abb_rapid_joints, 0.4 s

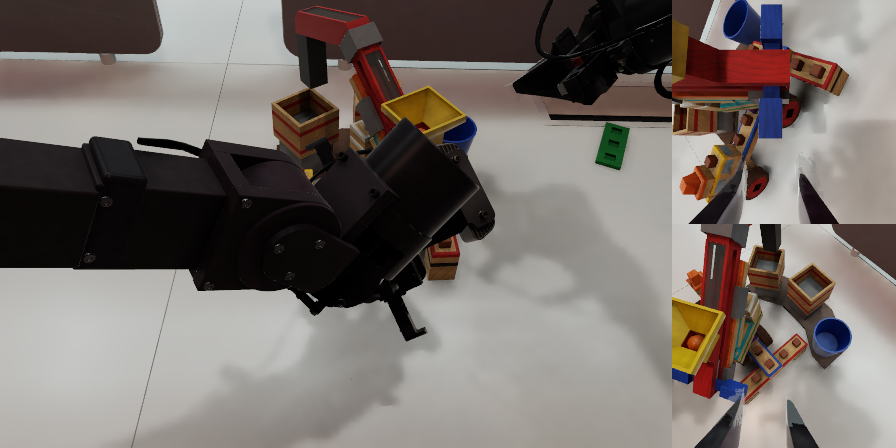R joints 13 86 86 -49 -25 -28, 374 -148 244, 44 55 -71, 77 -64 -2, 26. L joints -61 91 62 -20 -34 21, 276 -6 144, 72 -22 -66, -68 -44 -60, 33. Camera -74 40 533, 68 -2 -74, 0 -100 2
T_ROB_R: MoveAbsJ [12.5,86.4,85.9,-49.5,-25.2,-28.4], vmax, fine, tool0;
T_ROB_R: g_MoveTo 26.3;
T_ROB_L: MoveAbsJ [-61.4,90.5,62.2,-20.5,-34.1,21.1], vmax, fine, tool0;
T_ROB_L: g_MoveTo 33.0;

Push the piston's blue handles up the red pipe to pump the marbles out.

T_ROB_R: MoveAbsJ [1.4,86.9,83.2,-49.1,-36.3,-39.4], vmax, fine, tool0;
T_ROB_R: g_MoveTo 26.9;
T_ROB_L: MoveAbsJ [-59.7,96.1,67.1,-19.4,-31.8,22.4], vmax, fine, tool0;
T_ROB_L: g_MoveTo 32.7;
